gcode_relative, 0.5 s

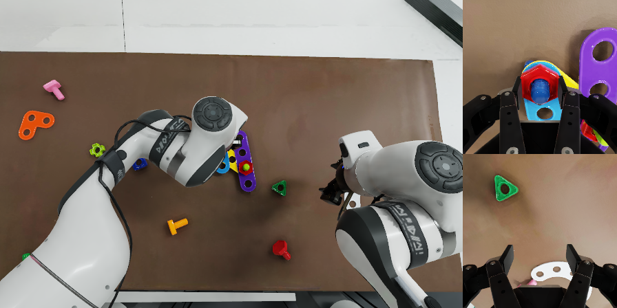R 489 -273 132, 0 0 -100, 87 -50 0, 74. L 588 39 36, -1 1 -100, 8 -100 -1, 44. Camera 459 14 760, 15 -2 -99, 0 -100 2

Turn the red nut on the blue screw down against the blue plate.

T1 G91 G1 X0.0 Y0.0 Z0.0 A0.0 B0.0 C0.0 S74.0
T2 G91 G1 X-0.4 Y0.1 Z-0.7 A-0.2 B0.0 C-51.7 S4.0
